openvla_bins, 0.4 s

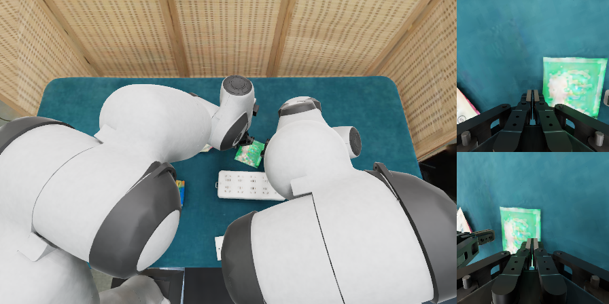R 128 6 880, -53 10 84, 76 51 41, 1. L 24 -29 897, 1 39 92, 93 35 -15, 1. Camera 854, 0 -37 -93

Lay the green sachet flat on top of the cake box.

127 131 134 128 129 128 0 128 130 133 128 128 128 1
